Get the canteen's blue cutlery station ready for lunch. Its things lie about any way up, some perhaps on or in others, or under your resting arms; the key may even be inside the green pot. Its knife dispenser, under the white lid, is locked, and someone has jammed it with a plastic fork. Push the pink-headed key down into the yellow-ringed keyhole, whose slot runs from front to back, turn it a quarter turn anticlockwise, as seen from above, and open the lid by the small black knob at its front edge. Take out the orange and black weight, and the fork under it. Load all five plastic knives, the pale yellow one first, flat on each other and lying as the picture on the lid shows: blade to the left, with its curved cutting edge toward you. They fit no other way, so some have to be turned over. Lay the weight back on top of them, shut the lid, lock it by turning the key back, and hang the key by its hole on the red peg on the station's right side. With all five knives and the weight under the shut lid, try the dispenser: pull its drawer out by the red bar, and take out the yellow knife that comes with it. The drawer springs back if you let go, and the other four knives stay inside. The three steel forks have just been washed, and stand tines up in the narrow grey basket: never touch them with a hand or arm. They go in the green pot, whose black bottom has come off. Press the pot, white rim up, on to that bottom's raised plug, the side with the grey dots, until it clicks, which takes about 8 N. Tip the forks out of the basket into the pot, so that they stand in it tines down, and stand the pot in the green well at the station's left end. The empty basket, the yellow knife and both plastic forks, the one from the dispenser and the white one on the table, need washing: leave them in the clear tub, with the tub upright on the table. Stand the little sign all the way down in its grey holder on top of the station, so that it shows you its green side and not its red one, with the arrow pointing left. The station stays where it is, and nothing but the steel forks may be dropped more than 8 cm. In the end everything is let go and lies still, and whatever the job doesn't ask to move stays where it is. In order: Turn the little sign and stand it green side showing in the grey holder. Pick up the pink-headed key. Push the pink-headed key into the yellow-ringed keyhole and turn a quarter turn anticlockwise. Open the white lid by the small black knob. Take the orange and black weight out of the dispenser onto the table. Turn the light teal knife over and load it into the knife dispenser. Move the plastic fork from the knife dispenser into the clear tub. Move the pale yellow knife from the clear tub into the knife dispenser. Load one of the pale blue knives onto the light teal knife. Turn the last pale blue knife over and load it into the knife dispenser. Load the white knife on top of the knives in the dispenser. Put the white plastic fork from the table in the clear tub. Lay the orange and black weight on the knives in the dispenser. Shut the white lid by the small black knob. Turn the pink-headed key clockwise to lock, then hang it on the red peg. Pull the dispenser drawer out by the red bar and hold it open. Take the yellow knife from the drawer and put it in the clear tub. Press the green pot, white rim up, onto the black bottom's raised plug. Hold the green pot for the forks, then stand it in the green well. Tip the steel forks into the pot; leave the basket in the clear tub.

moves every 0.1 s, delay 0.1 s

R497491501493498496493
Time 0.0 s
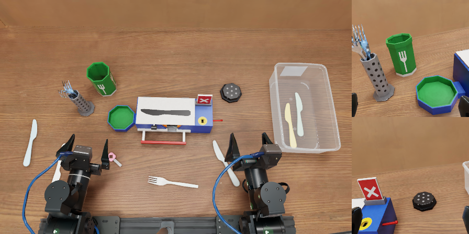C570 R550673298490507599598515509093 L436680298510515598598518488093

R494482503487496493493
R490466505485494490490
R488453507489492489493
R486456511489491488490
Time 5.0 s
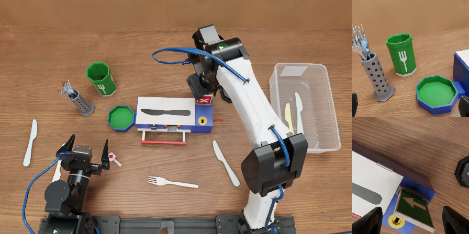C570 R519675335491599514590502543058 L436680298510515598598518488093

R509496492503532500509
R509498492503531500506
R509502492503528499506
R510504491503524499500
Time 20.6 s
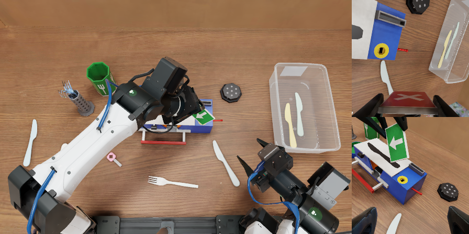C570 R547662285448541575576482563066 L515666315558578522576438520046

R528501504481520500500 L504503536525501520500
R528502504481521500500 L505502537525501520500
R528502504480521500500 L505501537526500520500
R528501503481522500500 L505502536524500520500
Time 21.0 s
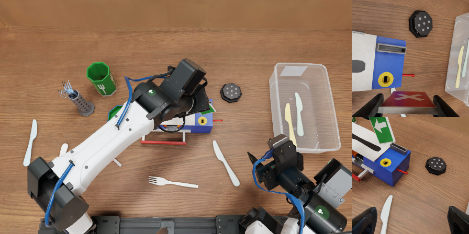C570 R555664287463556574587492549066 L518669323545581537587450505046

R529500503481522500500 L504503535523500520500
R526499502483520499500 L502507529516500516500
R522498502486517499500 L499511522510500512500
R518497501489514499500 L499511517506499508500
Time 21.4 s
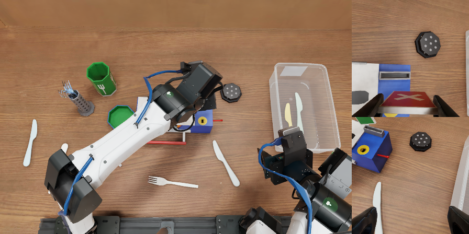C570 R563665288478570568595499533066 L520673329532581550594465497046

R515496501492512499500 L500508514504499506500
R513495501493510499500 L500504511504500504500
R511494502494509499500 L501500510504500503500
R511493503494509499500 L501497509504500502500
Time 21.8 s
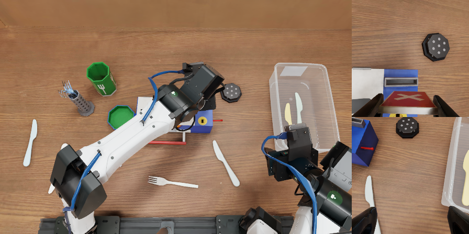C570 R567667288486577562598501521066 L520676331528581551595469496046

R510493502494509499500 L501498508503500502500
R511493502494509499500 L501498508503500502500
R508492502496507499500 L501498508503500502500
R506491502499505499500 L501498507503500502500
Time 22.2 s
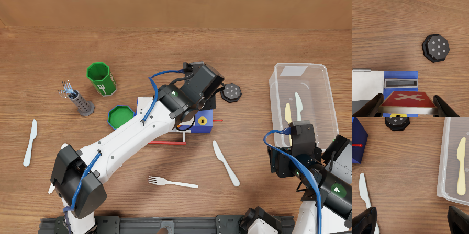C570 R570668288491582557599502514066 L520676331528581551595470496046

R503491502 L501498506
R501490502 L500498504
R500490502 L500499502
R500490502
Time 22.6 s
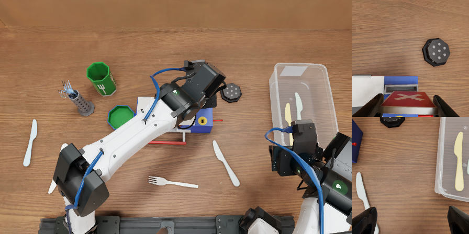C570 R571668288492583555599502511066 L520676333526580553596472495046

R500492502
R499495501
R499498501
hold
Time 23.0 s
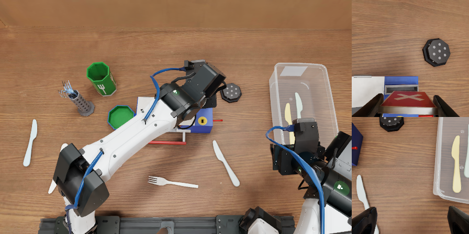C570 R571666289493582556599502510066 L520676333526580553596472495046

hold
hold
L500501501499499500500
L500503503
L500503502
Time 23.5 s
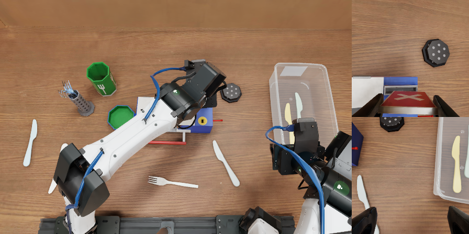C570 R571666289493582556599502510066 L520675333526580554596472495046

L499503500
L499502499
hold
hold
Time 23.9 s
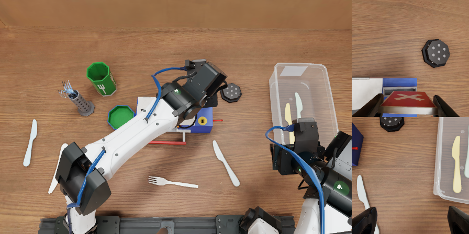C570 R571666289493582556599502510066 L520676334526580553596472495046

hold
L499504500
L500507500499499501500
L500510500
L500512500498499502500
L499512500
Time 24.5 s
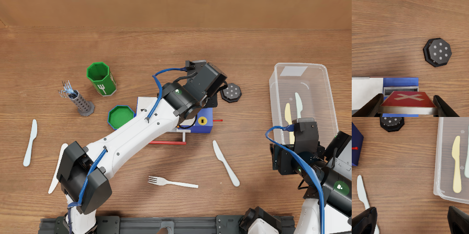C570 R571666289493582556599502510066 L520678334526581553596473496046

L499512501498499502500
L495508500
L491505500501499501500
L492504499501499504500
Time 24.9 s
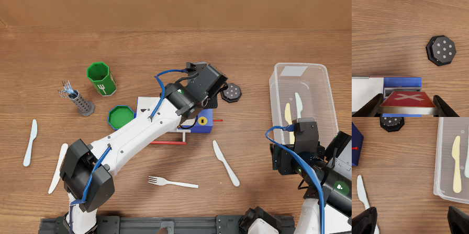C570 R571666289493582556599502510066 L521680334524582552596474496046

L492505498501499508500
L496503498501499513500
L502502501502500515500
L503503501502500513500
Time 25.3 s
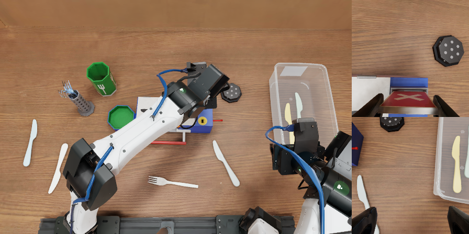C570 R571666289493582556599502510066 L519681334517584551598481498046

L503504500502500513500
L504504500502500513500
L503504500503501511500
L502505501503501507500
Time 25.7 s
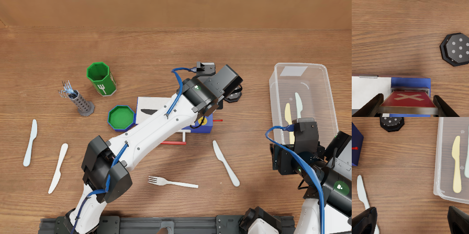C570 R571666289493582556599502510066 L521682334507586551600494498046

L501506501502501504500
L500503501
L500502500
hold
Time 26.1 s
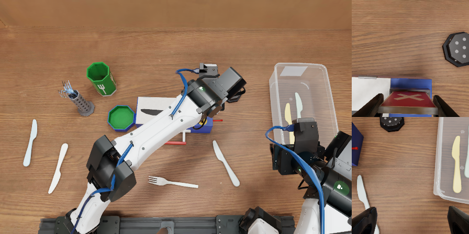C570 R571666289493582556599502510066 L521683334504585552600497498046

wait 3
L500502500
L500502501
L500502501
L500502501
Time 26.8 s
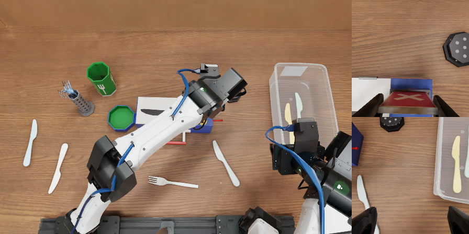C570 R571666289493582556599502510066 L521683334503585553600498497046

hold
hold
hold
hold
L500500500500499500521
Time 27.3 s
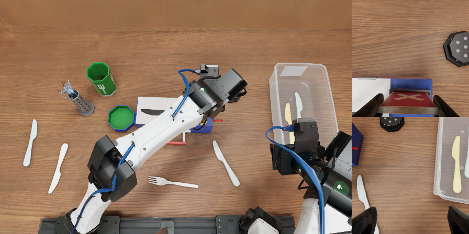C570 R571666289493582556599502510066 L521684334503585553600499496046

L500500500500499500521
L500500500500500499512
L501498499
L500498498
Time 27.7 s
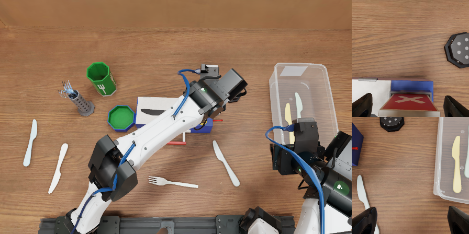C570 R571666289493582556599502510066 L521684334502584554600499497066

L499499498
L498486492
L498473487
L495457483499498498500
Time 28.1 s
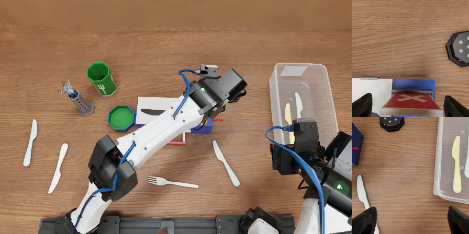C570 R571666289493582556599502510066 L520684333500585552600501497066

L495443483500496494500
L484438480499492492495
L474436478498488491495
L469442477497487489491
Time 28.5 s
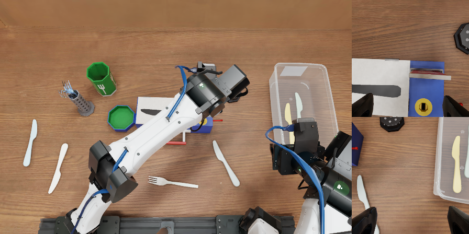C570 R571666289493582556599502510066 L515673326495588546600506500063

L470448479498486487493
L468457479497485488500
L464470479496484490494
L462480478495484491495
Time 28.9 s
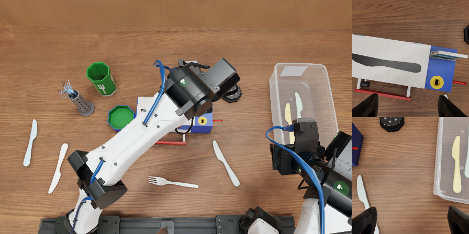C570 R571666289493582556599502510066 L505660319495591542599500512054

L458488474494484492500
L470491481495488494500
L471496481495487494495
L468503478494487494495
